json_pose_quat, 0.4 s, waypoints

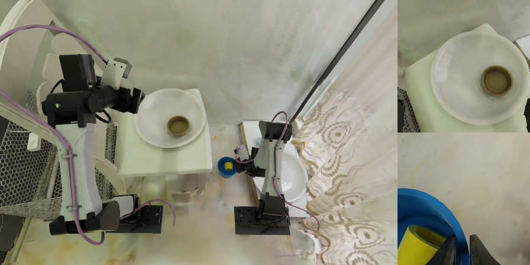R 320 -203 142, 50 42 -76, 45 -87 -19, 10. L 291 224 748, 71 -27 -65, -35 -94 0, 90. Camera -132 20 1257, 49 -2 -87, 1 -100 2
{"right": {"position": [0.320, -0.203, 0.142], "rotation": [0.165, -0.918, -0.192, -0.304], "gripper": 0.010}, "left": {"position": [0.291, 0.224, 0.748], "rotation": [0.075, 0.894, -0.160, 0.412], "gripper": 0.090}}

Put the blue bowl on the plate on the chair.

{"right": {"position": [0.331, -0.200, 0.305], "rotation": [0.154, -0.945, -0.139, -0.252], "gripper": 0.000}, "left": {"rotation": [0.076, 0.893, -0.160, 0.413]}}
